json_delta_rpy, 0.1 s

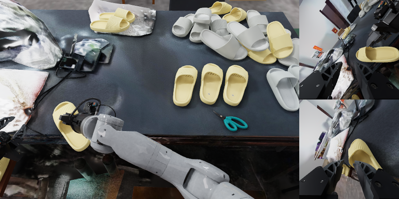R 569 192 111, 68 54 -49, -3 -65 -76, 30. L 525 319 220, 86 -31 -41, -52 -50 -70, 30. Camera 107 11 771, 57 -17 -81, -29 -96 0

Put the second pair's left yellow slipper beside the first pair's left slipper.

{"right": {"position": {"x": -0.2, "y": 2.8, "z": 0.1}, "rotation": {"roll": -0.1, "pitch": -0.2, "yaw": 0.0}}, "left": {"position": {"x": 0.0, "y": 0.5, "z": 0.1}}}
